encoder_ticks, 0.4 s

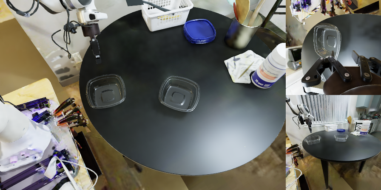R joints 15 21 21 -121 -30 103 68, 393 169 108, -19 -61 -77, 16 75 -64, 57. Camera 279 -439 780, 25 43 -86, 86 -51 -1
2224,2288,2291,666,1709,3223,2826,57

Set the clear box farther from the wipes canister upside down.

2250,2334,2274,704,1685,3171,2887,56
